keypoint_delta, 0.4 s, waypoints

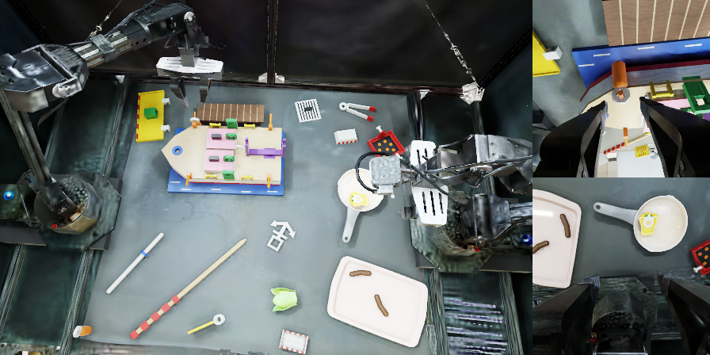R 270 665 207, -17 99 2, 5 -1 100, 57. L -182 773 490, -2 93 -36, 100 -1 -8, 32. Camera 899, 0 94 35, 100 0 0

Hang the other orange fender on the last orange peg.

R500500500500500495500500504 L498496505507501502498501502
